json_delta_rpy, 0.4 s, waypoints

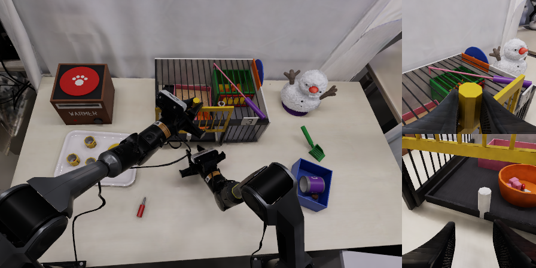R 384 -71 54, 84 39 -38, 42 -91 0, 36. L 432 -60 269, 74 -65 -17, -66 -75 0, 18. Camera 3 3 867, 48 -11 -87, -3 -99 10

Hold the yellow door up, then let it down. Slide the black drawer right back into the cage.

{"right": {"position": {"x": -13.7, "y": -11.0, "z": 21.9}, "rotation": {"roll": 7.4, "pitch": 3.7, "yaw": -2.9}}, "left": {"position": {"x": -1.0, "y": -2.0, "z": -53.9}, "rotation": {"roll": 0.4, "pitch": 0.5, "yaw": 0.0}, "grip": 0.00}}
